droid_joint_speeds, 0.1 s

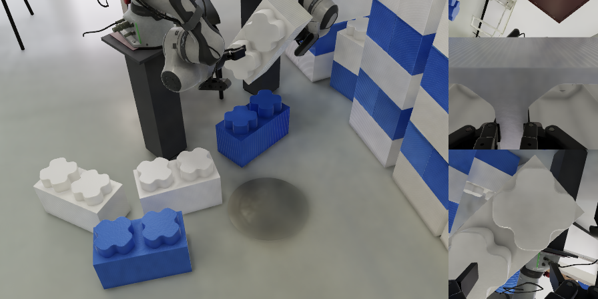R joints -53 47 28 -146 41 123 -7, 241 -155 554, -24 95 -21, -92 -30 -26, 88. L joints 29 81 -8 -124 -61 90 80, 210 77 501, 0 -95 32, 47 28 84, 26. Camera 1220 -1088 1367, -54 48 -69, 69 72 -5

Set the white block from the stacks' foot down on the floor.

[0.00, -0.01, 0.00, -0.01, 0.01, 0.01, 0.00, 0.00, 0.03, 0.00, -0.02, 0.00, 0.02, 0.02, 0.00, 1.00]
